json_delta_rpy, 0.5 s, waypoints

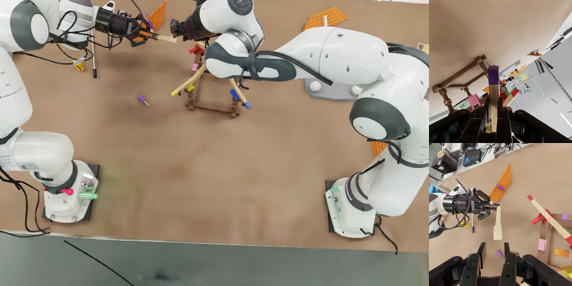R 437 132 339, 34 51 -79, 11 -86 -50, 32. L 572 261 159, -6 -95 -31, 81 -22 54, 14. Camera -262 -6 1205, 35 0 -94, 5 -100 2

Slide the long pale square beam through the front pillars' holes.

{"right": {"position": {"x": 23.2, "y": 27.8, "z": -46.8}, "rotation": {"roll": -0.1, "pitch": 0.0, "yaw": 0.0}, "grip": 0.37}, "left": {"position": {"x": -0.3, "y": 0.9, "z": -0.7}, "rotation": {"roll": 0.0, "pitch": 0.0, "yaw": 0.1}, "grip": 0.00}}
